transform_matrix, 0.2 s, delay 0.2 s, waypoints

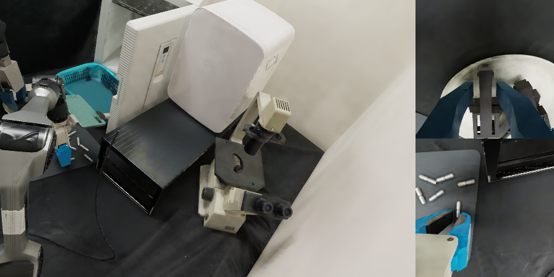R 293 -31 12, 15 -4 -99, -22 -97 0, 16. L 314 250 27, 10 -13 -99, 86 51 2, 30. Camera -108 -560 879, 71 23 -67, 57 -75 35
right matrix: 0.964 -0.223 0.148 0.293 -0.220 -0.975 -0.037 -0.031 0.153 0.003 -0.988 0.012; gripper: 0.016
left matrix: -0.503 0.858 0.103 0.314 0.849 0.513 -0.126 0.250 -0.161 0.025 -0.987 0.027; gripper: 0.030

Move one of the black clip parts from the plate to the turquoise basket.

right matrix: 0.964 -0.221 0.148 0.294 -0.217 -0.975 -0.044 -0.034 0.154 0.011 -0.988 0.012; gripper: 0.008
left matrix: -0.503 0.858 0.104 0.314 0.849 0.513 -0.125 0.251 -0.161 0.025 -0.987 0.027; gripper: 0.021
